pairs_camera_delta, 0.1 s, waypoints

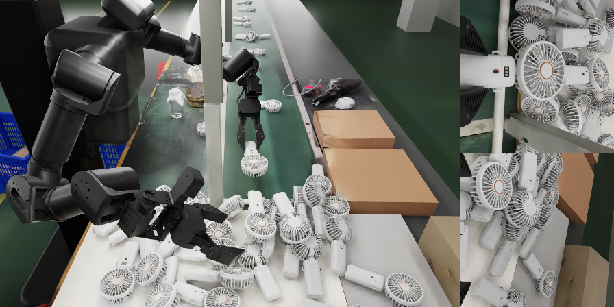R 18 199 811, 77 31 56, 35 54 -77, 108. L 73 -20 1203, 3 98 -17, -100 2 -4, 38. Camera 804, 0 -83 -56

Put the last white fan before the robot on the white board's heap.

L: position x=+12 y=+11 z=-34 rotation rx=-0.5 ry=+1.2 rz=+0.8 grip=-38
